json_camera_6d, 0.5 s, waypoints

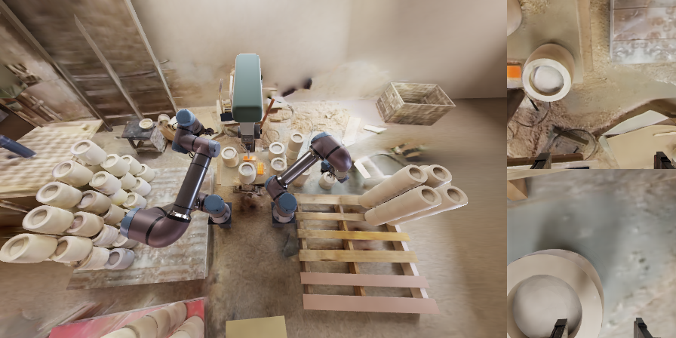R 684 49 1559, 0 51 86, -98 -18 10, 60. L -316 -219 1040, -3 3 100, -100 0 -3, 88. Camera 1534, 0 -51 -86
{"right": {"position": [0.684, 0.049, 1.559], "rotation": [-0.211, 0.840, -0.499, -0.977, -0.184, 0.104], "gripper": 0.060}, "left": {"position": [-0.316, -0.219, 1.040], "rotation": [0.006, 0.999, -0.031, -1.000, 0.005, -0.030], "gripper": 0.088}}

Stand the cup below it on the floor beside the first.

{"right": {"position": [0.554, -0.056, 1.481], "rotation": [0.439, 0.774, -0.457, -0.899, 0.375, -0.227], "gripper": 0.060}, "left": {"position": [-0.316, -0.219, 1.040], "rotation": [0.006, 0.999, -0.031, -1.000, 0.005, -0.030], "gripper": 0.088}}
